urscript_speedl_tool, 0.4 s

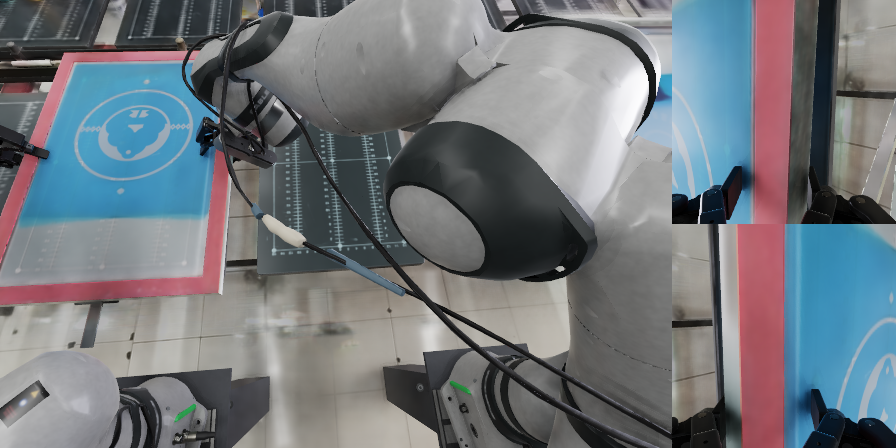R -262 615 442, -66 75 -6, -75 -66 -6, 65. L -662 615 421, 67 74 5, -74 67 -6, 57. Camera 703, 4 92 40, 100 -4 0

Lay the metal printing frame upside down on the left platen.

speedl(in_tool([-0.024, -0.072, 0.080, 0.00, 0.00, -0.01]), a=5) # right
rq_move(113) # right
speedl(in_tool([-0.025, 0.076, 0.075, 0.00, 0.00, 0.00]), a=5) # left
rq_move(111) # left
